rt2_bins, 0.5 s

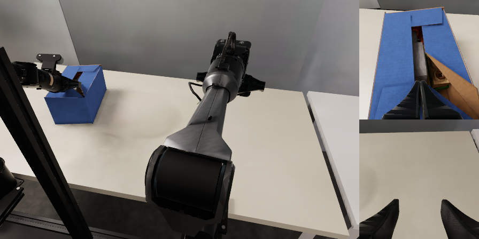R 266 -319 269, 70 -7 -71, -10 -100 1, 54. L 355 257 144, 75 10 -65, 13 -99 -1, 0. Camera -316 -294 630, 75 15 -64, 20 -98 1

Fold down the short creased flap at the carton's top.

0 128 128 128 128 128 128 117 128 128 127 128 128 126 255
